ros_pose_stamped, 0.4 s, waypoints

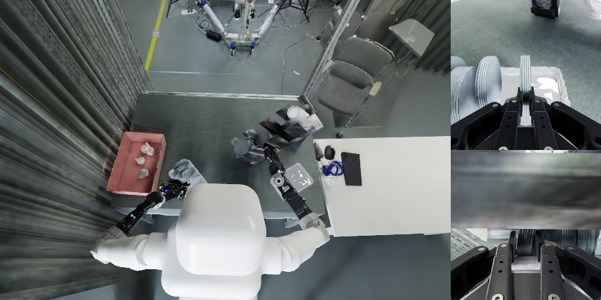R 517 -256 210, 96 28 2, 18 -58 -79, 28. L 346 166 73, 55 -67 -50, -78 -63 0, 11. Camera -15 -25 1223, 44 -1 -90, 1 -100 2
right_pose: {position: {x: 0.5170, y: -0.2564, z: 0.2104}, orientation: {x: -0.667, y: 0.216, z: -0.589, w: 0.401}}
right_gripper: {position: 0.0275}
left_pose: {position: {x: 0.3455, y: 0.1655, z: 0.0730}, orientation: {x: 0.781, y: -0.372, z: 0.452, w: 0.215}}
left_gripper: {position: 0.0111}

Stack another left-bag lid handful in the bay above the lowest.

right_pose: {position: {x: 0.4905, y: -0.2645, z: 0.2090}, orientation: {x: -0.668, y: 0.218, z: -0.588, w: 0.400}}
right_gripper: {position: 0.0288}
left_pose: {position: {x: 0.3458, y: 0.1647, z: 0.0976}, orientation: {x: 0.782, y: -0.372, z: 0.452, w: 0.214}}
left_gripper: {position: 0.0000}
